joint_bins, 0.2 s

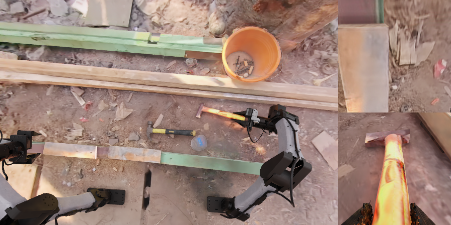R joints -23 138 106 -77 -67 -110, 440 -327 89, 25 89 -37, 96 -27 0, 31. L joints 49 105 107 -86 8 -41, 249 567 204, 18 -1 -98, 98 0 18, 86. Camera 285 -26 914, 19 4 -98, 6 -100 -3

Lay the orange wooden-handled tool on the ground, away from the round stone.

128 129 126 130 128 127 0 128 128 128 128 128 128 234
